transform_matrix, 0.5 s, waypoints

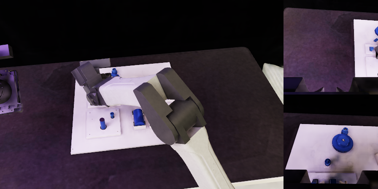R 519 -5 28, 78 -11 -61, -10 -99 4, 30. L 378 227 192, 64 0 -77, 0 -100 0, 25. Camera -128 -10 731, 67 -14 -73, -21 -98 -1
right matrix: 0.615 -0.103 0.782 0.519 -0.031 -0.994 -0.106 -0.005 0.788 0.041 -0.614 0.028; gripper: 0.030
left matrix: 0.769 -0.001 0.639 0.378 -0.002 -1.000 0.001 0.227 0.639 -0.002 -0.769 0.192; gripper: 0.025

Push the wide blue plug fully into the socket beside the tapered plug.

right matrix: 0.650 -0.070 0.756 0.504 -0.025 -0.997 -0.071 -0.016 0.759 0.027 -0.650 0.093
left matrix: 0.769 -0.001 0.639 0.377 -0.002 -1.000 0.001 0.227 0.639 -0.002 -0.769 0.192
